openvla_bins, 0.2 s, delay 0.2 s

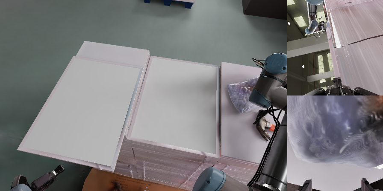R 651 -55 881, 61 19 77, -41 -76 50, 88. L -308 272 676, 71 -59 38, -15 41 90, 0. Camera 768, 0 -56 -83

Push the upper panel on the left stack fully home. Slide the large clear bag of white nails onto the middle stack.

128 128 128 128 128 128 255 128 128 128 128 128 128 0
